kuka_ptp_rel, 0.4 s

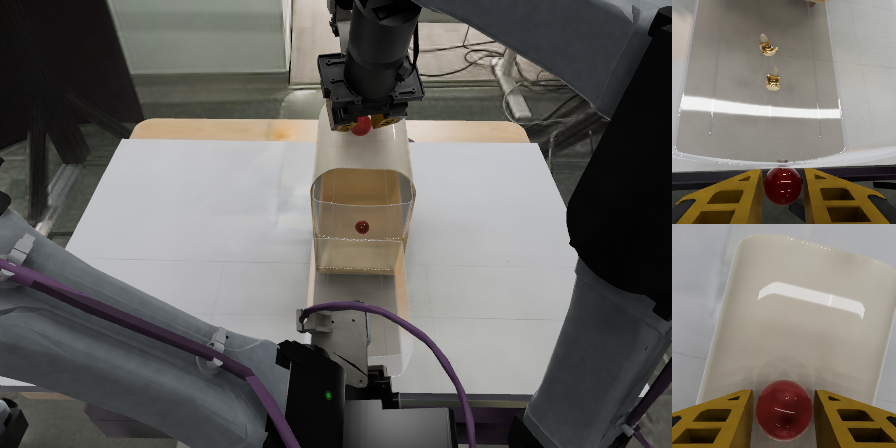R joints 31 99 99 -67 8 17, 354 -86 230, 41 8 -91, 21 -98 1, 27. L joints -92 106 61 -32 -45 -91, 104 -85 63, 70 -18 -69, -2 -97 24, 17. Camera -127 -63 559, 68 1 -73, 2 -100 0

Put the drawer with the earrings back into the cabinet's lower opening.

R: GRIP(0.0)
L: PTP_REL {A1 0.02, A2 0.10, A3 0.18, A4 -0.36, A5 0.05, A6 0.01}
L: GRIP(0.0)
